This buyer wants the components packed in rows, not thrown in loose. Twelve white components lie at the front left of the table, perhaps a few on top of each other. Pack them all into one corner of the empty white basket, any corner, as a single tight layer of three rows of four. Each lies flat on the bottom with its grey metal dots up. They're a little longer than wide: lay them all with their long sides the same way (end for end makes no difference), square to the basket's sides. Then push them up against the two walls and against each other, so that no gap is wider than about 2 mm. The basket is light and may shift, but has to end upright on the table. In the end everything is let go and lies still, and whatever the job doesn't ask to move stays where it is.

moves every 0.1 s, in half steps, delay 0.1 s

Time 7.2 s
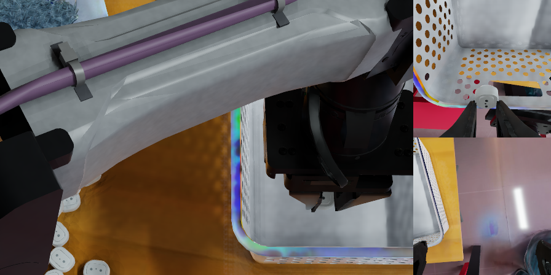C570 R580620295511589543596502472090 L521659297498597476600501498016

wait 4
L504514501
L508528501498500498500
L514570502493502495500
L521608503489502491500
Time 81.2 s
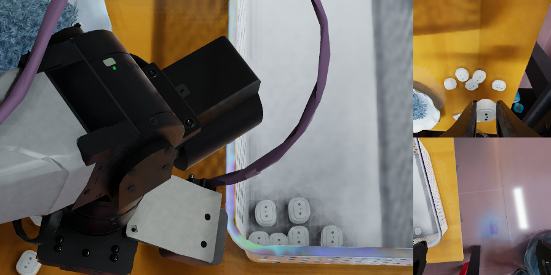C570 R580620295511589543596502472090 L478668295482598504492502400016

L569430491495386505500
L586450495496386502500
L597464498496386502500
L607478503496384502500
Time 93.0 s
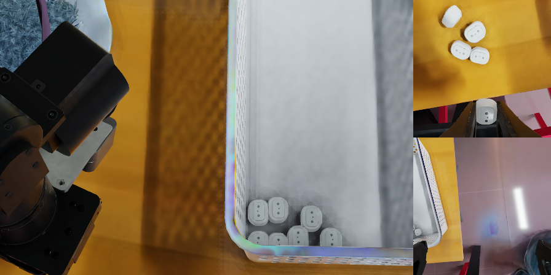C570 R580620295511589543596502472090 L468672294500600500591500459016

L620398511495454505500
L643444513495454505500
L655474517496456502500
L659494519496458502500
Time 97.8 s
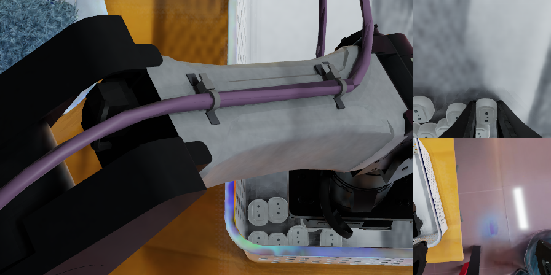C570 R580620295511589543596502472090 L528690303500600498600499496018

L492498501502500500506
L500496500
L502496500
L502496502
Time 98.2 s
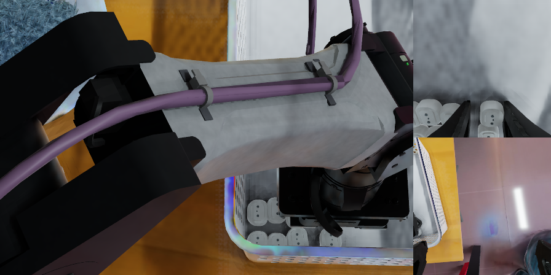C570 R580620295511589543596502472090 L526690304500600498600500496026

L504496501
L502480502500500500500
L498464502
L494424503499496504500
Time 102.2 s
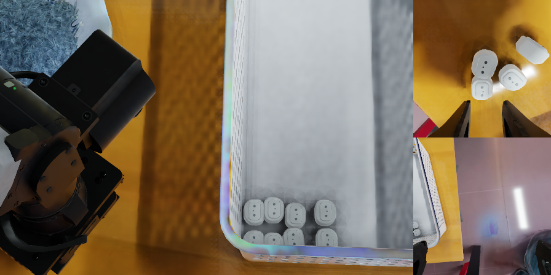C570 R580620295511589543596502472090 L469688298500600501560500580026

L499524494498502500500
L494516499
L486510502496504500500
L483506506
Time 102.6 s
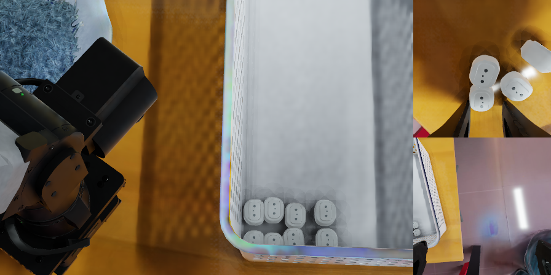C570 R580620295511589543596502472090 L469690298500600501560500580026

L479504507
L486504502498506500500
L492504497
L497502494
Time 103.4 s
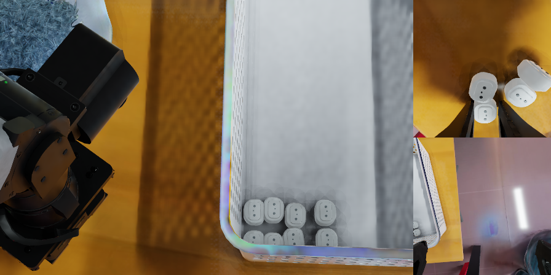C570 R580620295511589543596502472090 L466690300500600500560500580018

L497504492498502500494
L497486488496502500494
L494470485494502503494
L500434482492516503504
L508402485492528503500
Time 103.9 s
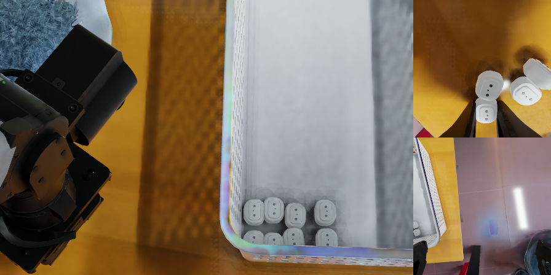C570 R580620295511589543596502472090 L466689299499600499560502580016

L532370494494546503500
L541358493492558503500
L566368496493568505500
L583384500493572505500
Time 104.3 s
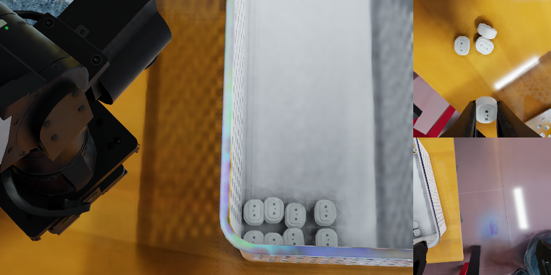C570 R580620295511589543596502472090 L474669302501600502575497566016

L607430503491574509500
L622460509493572507500
L633488514495568507500
L637498517497566504500
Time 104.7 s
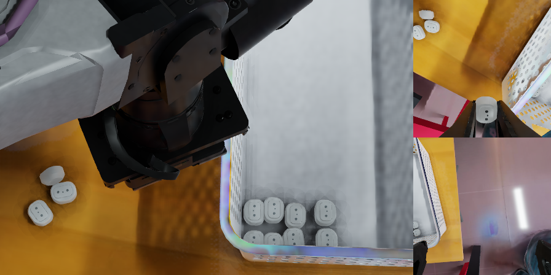C570 R580620295511589543596502472090 L494657305500600501594500534016

L629502518498558502500
L617502518498554502500
L582500512498540502500
L555498507498528502500
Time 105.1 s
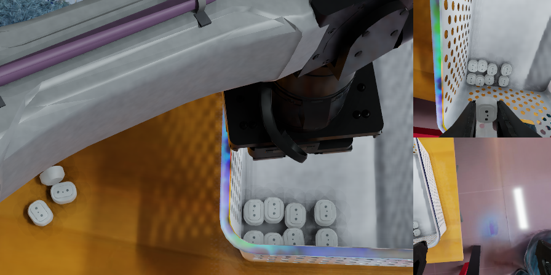C570 R580620295511589543596502472090 L517659309500600500600500507016

L522496499498518502500
L507494495498512502500
L501496494498508502500
L501496496498506502500
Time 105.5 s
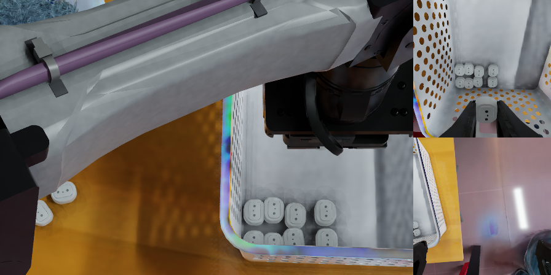C570 R580620295511589543596502472090 L521659310500600500600500499016

L501496496
L504496498
L504498498
hold
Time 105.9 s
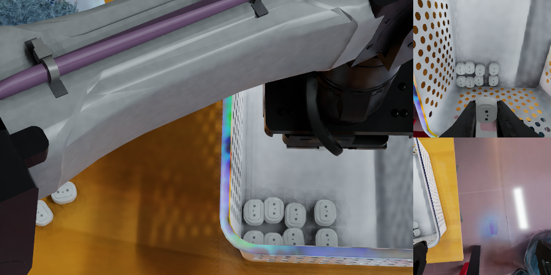C570 R580620295511589543596502472090 L521658310499600500600501498016

hold
hold
hold
hold
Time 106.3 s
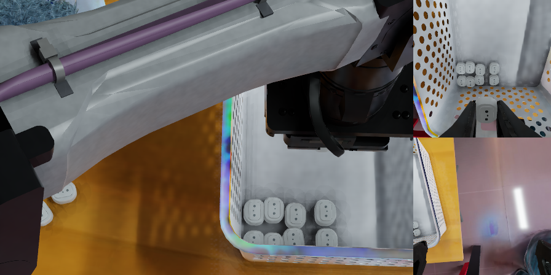C570 R580620295511589543596502472090 L521658310499600500600501496016

L502516504502500498500
L505532507
L510576515503502494500
L513614523505502491500
L506630519505502493500
L506626519505502491500
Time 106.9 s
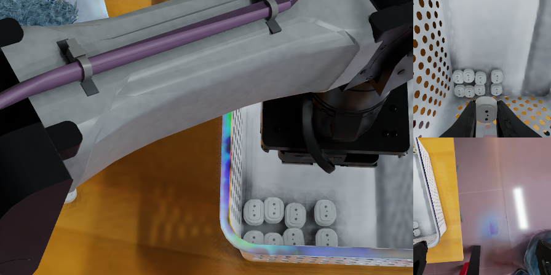C570 R580620295511589543596502472090 L521670309498600499600502495016

L506592519505500491500
L506562517505498491500
L508542515505498491500
L503536508503498494500
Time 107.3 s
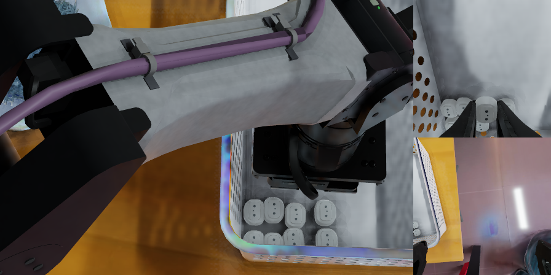C570 R580620295511589543596502472090 L521684310498600499600502493016

L499534504
L496532502
L494526501
L492522499
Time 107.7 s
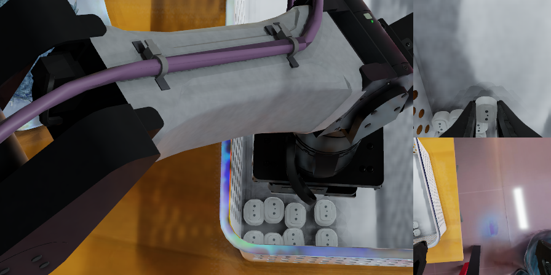C570 R580620295511589543596502472090 L521687310500600500600500493016

L488516498
L486512498
L488508499
L492504501
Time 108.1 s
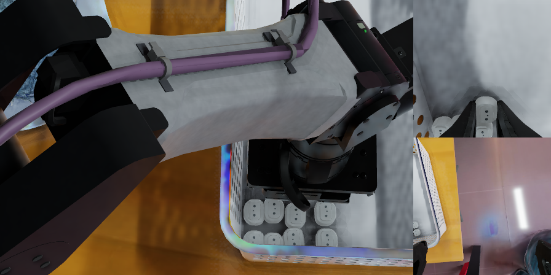C570 R580620295511589543596502472090 L520689309499600500600501493016

L496500502
L496500502
L497500504
L497500504
L496500502502498498514
L496500502502498500509
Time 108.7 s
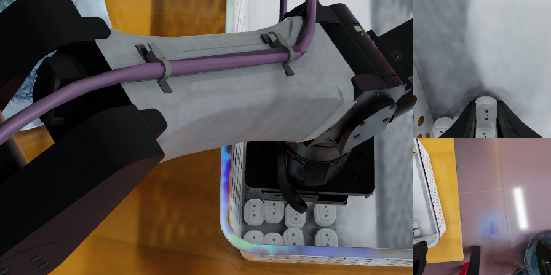C570 R580620295511589543596502472090 L520690309500600500600500493018

L496498502500498500506
L500494504
L499494504
L500494502
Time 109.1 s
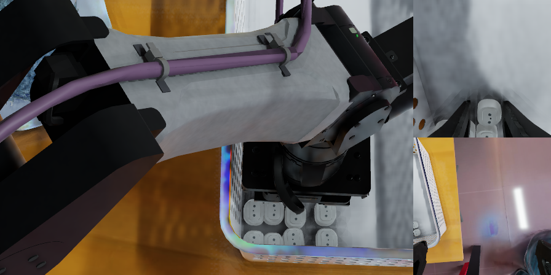C570 R580620295511589543596502472090 L519690309500600500600500494026

L502494502
L498476500
L496458502500498502500
L492414503499496506500
L493374505497492508500
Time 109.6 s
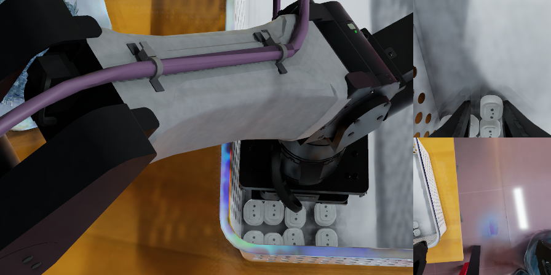C570 R580620295511589543596502472090 L518688309499600499600501494026

L491344509499488506500
L483336506499484504500
L443372493497474506500
L409410479497466506500
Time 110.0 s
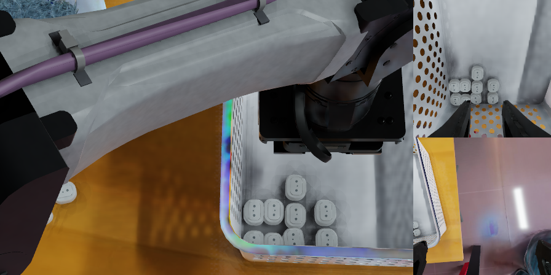C570 R580620295511589543596502472090 L521665313503600502600497499026

L365464464495458509500
L344498457495454507500
L338526458497450504500
L348536464502450500500
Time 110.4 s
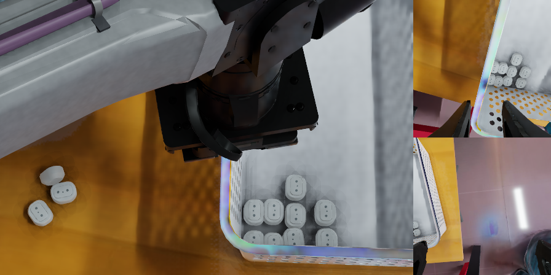C570 R580620295511589543596502472090 L500658307500600500598500519026

L370564476505450495500
L385586484507450493500
L408606493505454495500
L429614499504458498500
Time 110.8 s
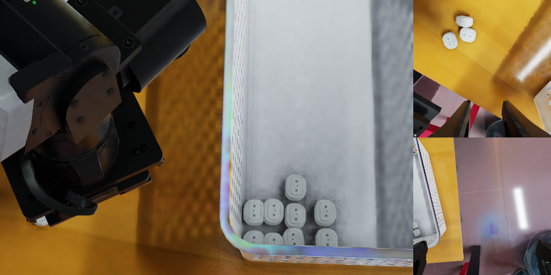C570 R580620295511589543596502472090 L474668300499600499589501545026

L458588503504470498500
L474564503504480498500
L495530511506490497500
L503514512506494497500
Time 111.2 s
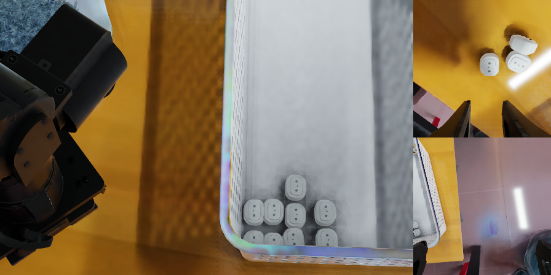C570 R580620295511589543596502472090 L464682298498600497581503559026

L505504509
L502504504
L500504500
L498504500
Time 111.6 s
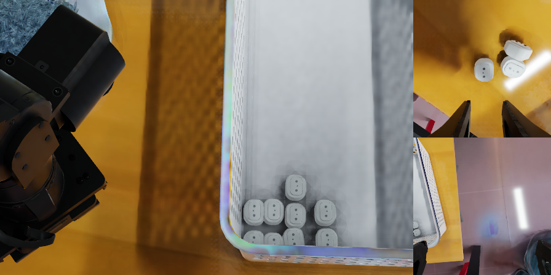C570 R580620295511589543596502472090 L465683299500600500580500560026

L498504498
L498504498
L498504498
hold
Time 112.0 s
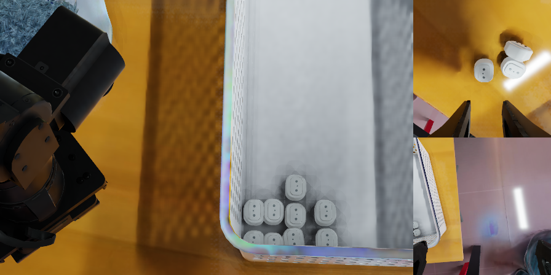C570 R580620295511589543596502472090 L465683299500600500579500561026

hold
L500512500
L502522502502500500500
L502528502
L502526504
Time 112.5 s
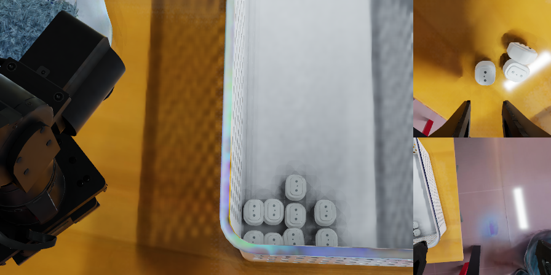C570 R580620295511589543596502472090 L465685299500600499579500561026

L505522507
L505522507
L502522504
L500520504500502500500
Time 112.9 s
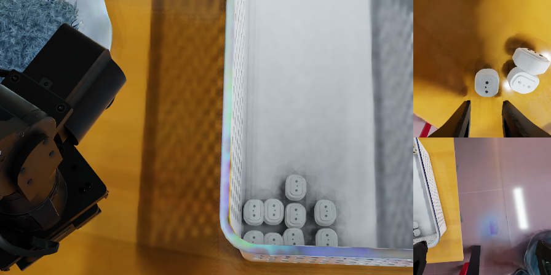C570 R580620295511589543596502472090 L465689299500600500579500561026

L497512508
L494504513
L488500518
L488500520
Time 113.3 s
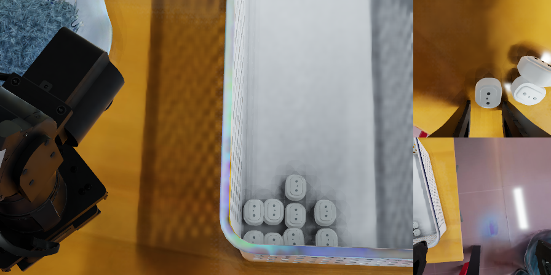C570 R580620295511589543596502472090 L464691299500600500578500562026

L489500522500506500500
L491498523500506500500
L492498519
L496498515
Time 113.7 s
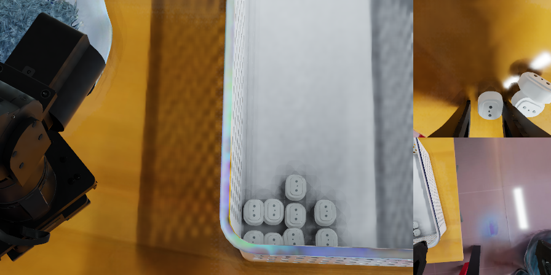C570 R580620295511589543596502472090 L462691301500600499578501563026

L499498510
L501498508
L501498508502504502484
L501498508502504502484
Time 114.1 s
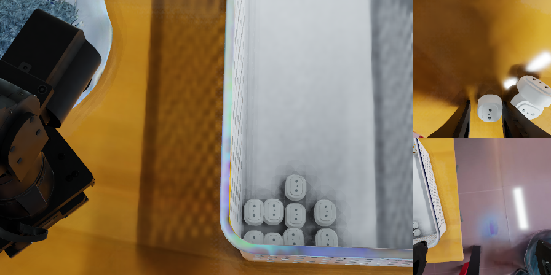C570 R580620295511589543596502472090 L462691302500600499578500562023

L501498506502504502491
L500498504500504502494
L500480500498502502494
L497462494496502502494
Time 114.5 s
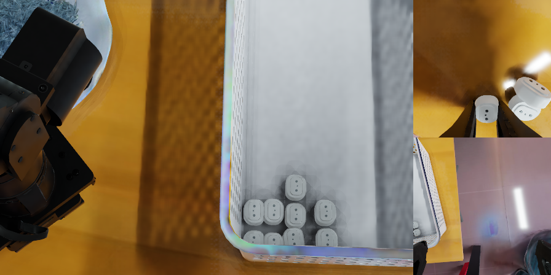C570 R580620295511589543596502472090 L462691302500600499579500561016

L508422487494510503504
L518390482493520505500
L542362485492532503500
L555354485492538503500
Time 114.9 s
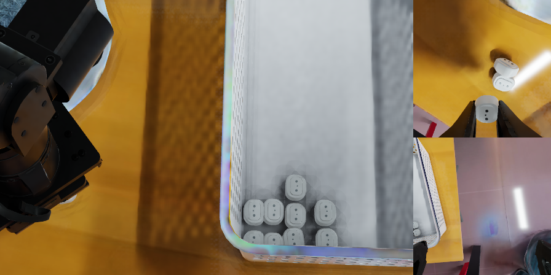C570 R580620295511589543596502472090 L465679304499600500583500556016

L581372486492544503500
L603396487493546505500
L628444488491546507500
L640474495493544507500
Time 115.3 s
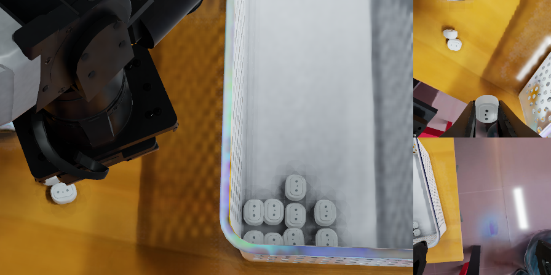C570 R580620295511589543596502472090 L483659307502600503594498534016

L643496498493542505500
L646502504495540505500
L638502505496538502500
L629502504496536500500
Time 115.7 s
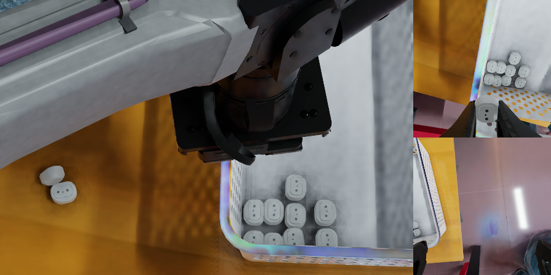C570 R580620295511589543596502472090 L509658309499600501599501511016

L593500499496526500500
L562498496496518500500
L523498491496510502500
L507496489496506502500
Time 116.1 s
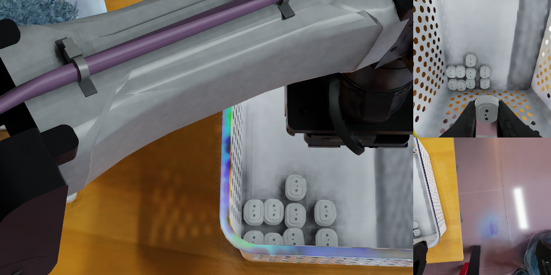C570 R580620295511589543596502472090 L526659311501600501600500497016

L497498488496502502500
L497498490
L499498490
L499498490
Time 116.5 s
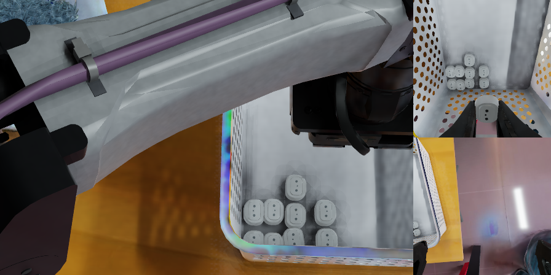C570 R580620295511589543596502472090 L526659310500600501600500496016

L501498492
L501498494
L501498496
hold
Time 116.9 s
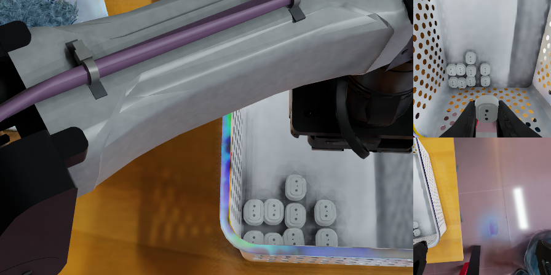C570 R580620295511589543596502472090 L526659310499600501600501495016

hold
hold
L506514503
L509530507502500498500
L516574518503500494500
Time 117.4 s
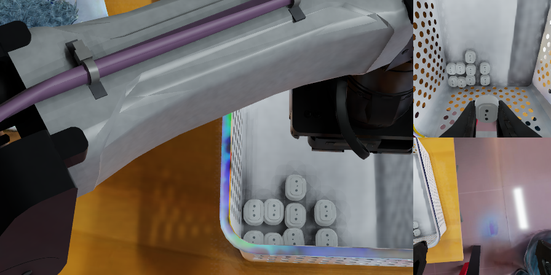C570 R580620295511589543596502472090 L526659309499600500600501495016

L521616526505500491500
L515636524503500494500
L515632522505500493500
L510596519505500493500
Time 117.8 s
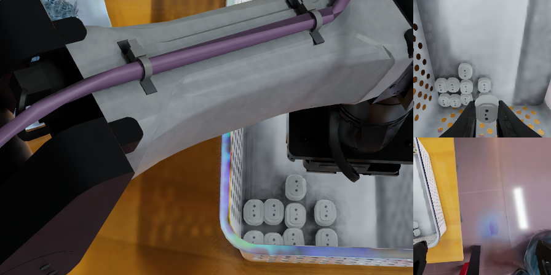C570 R580620295511589543596502472090 L526675309498600499600502495016

L508566517505500493500
L506544515505498493500
L501540510503498496500
L495538507
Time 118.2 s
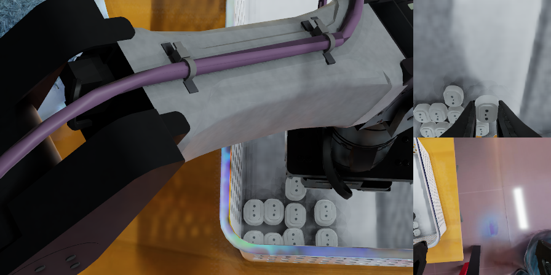C570 R580620295511589543596502472090 L527684310500600500600500494016

L494538503
L492530501
L490526499
L486520502
